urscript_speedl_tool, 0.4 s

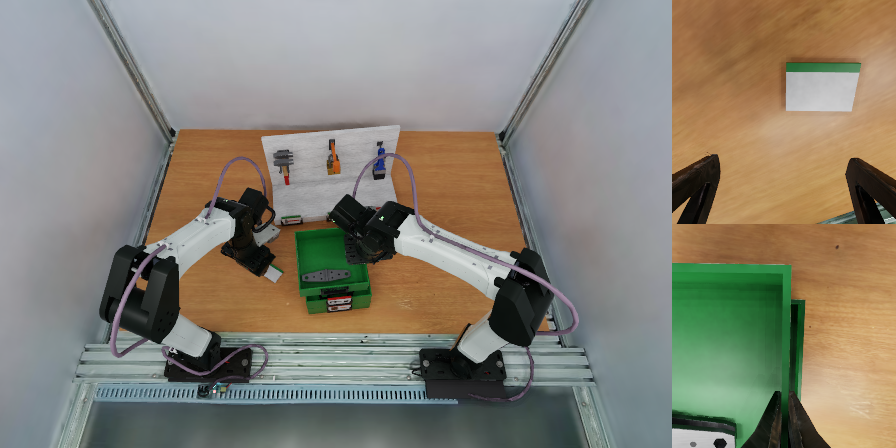R 69 800 386, -7 96 28, 99 3 13, 3. L -212 879 391, -1 100 0, 84 0 -54, 75. Camera 951, 1 86 50, 100 -1 0

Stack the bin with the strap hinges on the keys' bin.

speedl(in_tool([-0.021, 0.013, -0.004, 0.01, 0.00, 0.01]), a=5) # right
rq_move(255) # right
speedl(in_tool([0.000, 0.000, 0.000, 0.00, 0.00, 0.00]), a=5) # left
rq_move(46) # left
